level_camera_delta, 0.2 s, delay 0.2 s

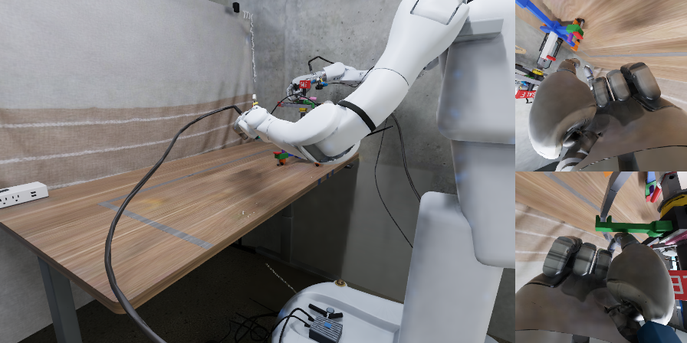R 172 35 1456, -33 90 -28, 89 20 -41, 0, tips -41 -157 227, -41 -161 226, -20 -142 134, 1 -143 131, 21 -149 123. L 17 150 1136, 48 65 59, -77 -1 64, 11, tips -61 154 216, -61 173 216, -32 149 122, -11 151 120, 9 157 112. Camera 329, 0 27 96, 100 0 0

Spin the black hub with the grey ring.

R513502505500503504500t500500500i500500500 L500500500500500500502t500500500i500499500
